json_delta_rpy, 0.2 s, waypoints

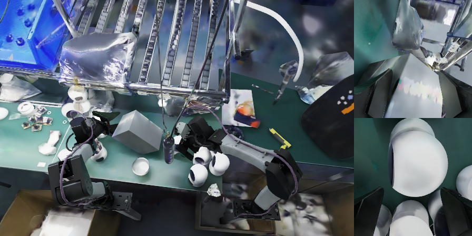R 247 -8 100, 20 61 -76, 94 -34 -3, 86. L 354 337 152, 87 -41 -28, 29 -4 96, 72. Camera -134 26 983, 53 2 -85, 5 -100 1

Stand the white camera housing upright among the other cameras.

{"right": {"position": {"x": 15.2, "y": 23.2, "z": 2.6}, "rotation": {"roll": 3.1, "pitch": -2.9, "yaw": -0.9}, "grip": 1.00}, "left": {"position": {"x": 0.0, "y": 0.1, "z": 0.0}, "grip": 0.81}}
